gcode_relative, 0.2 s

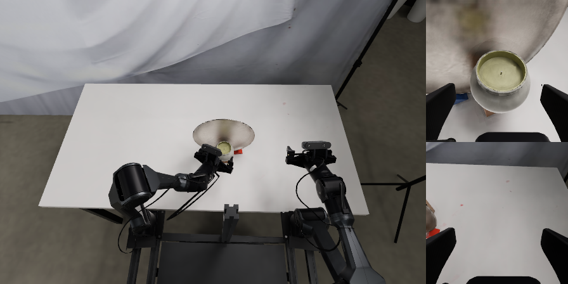R 227 -296 230, 82 2 -57, 2 -100 0, 100. L 262 11 115, 74 -37 -56, -44 -90 0, 99. Camera -151 15 994, 47 2 -88, 1 -100 -2

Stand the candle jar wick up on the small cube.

T1 G91 G1 X0.0 Y0.0 Z0.0 A0.0 B0.0 C0.0 S99.8
T2 G91 G1 X-30.9 Y14.6 Z27.0 A-2.0 B-1.5 C-1.5 S99.8
